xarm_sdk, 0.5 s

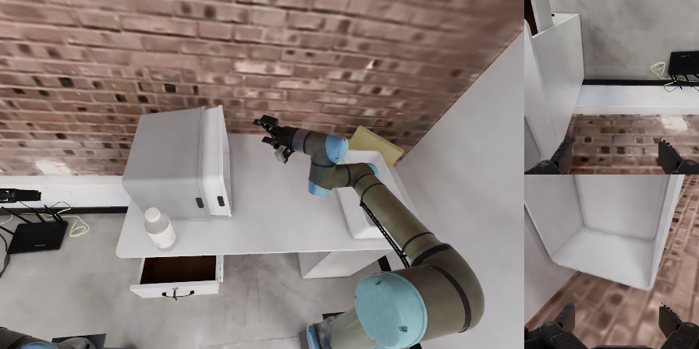R 635 -128 257, 65 65 -39, 4 49 87, 87. L 377 533 228, 49 0 -87, -1 100 -1, 88. Camera 0 -4 850, 58 -16 -80, -9 -99 13
right.set_servo_cartesian([634.8, -128.3, 257.4, 114.3, 16.7, 142.5])
right.set_gripper_position(847)
left.set_servo_cartesian([376.9, 532.6, 228.0, -179.5, 29.2, -179.2])
left.set_gripper_position(850)

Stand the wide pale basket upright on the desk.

right.set_servo_cartesian([574.6, -44.4, 273.6, 103.5, 8.9, 147.0])
right.set_gripper_position(850)
